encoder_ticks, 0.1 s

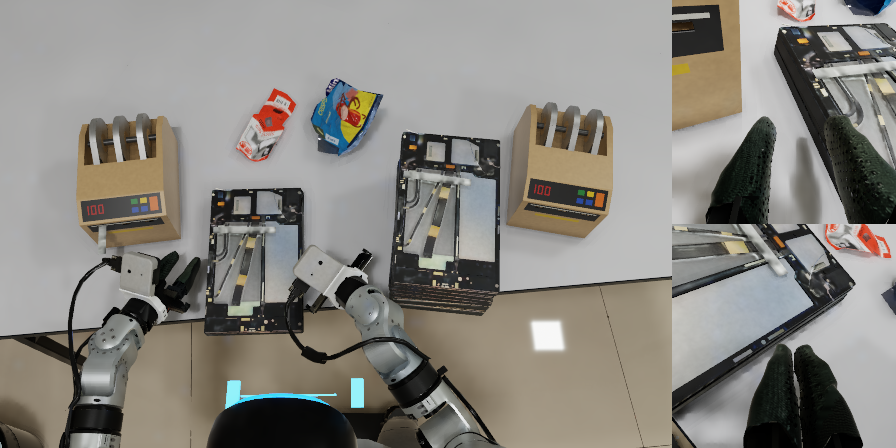R joints -19 -2 27 -8 -23 46 26, 340 13 61, 68 50 -53, 72 -60 35, 0. L joints -1 51 1 -1 -45 24 -20, 341 218 53, 84 -36 -41, -33 -93 15, 28. Camera 13 -7 944, 40 -2 -92, -2 -100 1
1837,2030,2357,1960,1788,2572,2348,0,2039,2627,2062,2041,1536,2319,1824,28

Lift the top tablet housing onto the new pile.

1837,2030,2357,1960,1788,2572,2348,0,2041,2627,2066,2035,1535,2318,1829,28
